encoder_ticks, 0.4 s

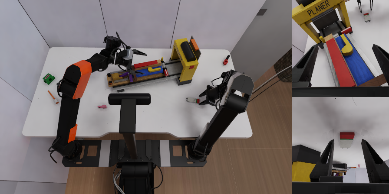R joints -26 107 -62 50 29 74, 254 -363 26, 9 46 -88, -98 19 0, 47. L joints -29 127 -97 -2 -60 47, 390 -44 167, -4 -97 -26, -94 12 -31, 96. Camera -178 -37 896, 46 -2 -89, -1 -100 2
1756,3263,1346,2615,2378,2887,47,1720,3490,947,2029,1361,2581,96

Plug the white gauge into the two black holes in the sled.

1775,3273,1376,2569,2381,2908,41,1720,3490,947,2029,1361,2581,97
